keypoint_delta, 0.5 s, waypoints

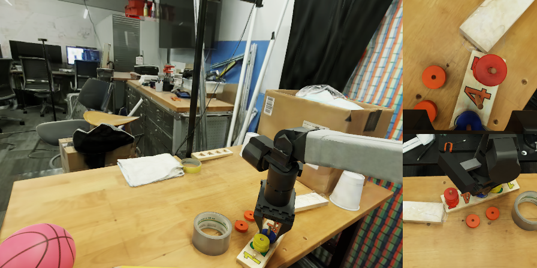R 200 379 424, 15 94 32, 92 -2 -39, 30. Camera 409, 3 32 95, 100 -10 0

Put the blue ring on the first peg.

R512435474485481529466494537
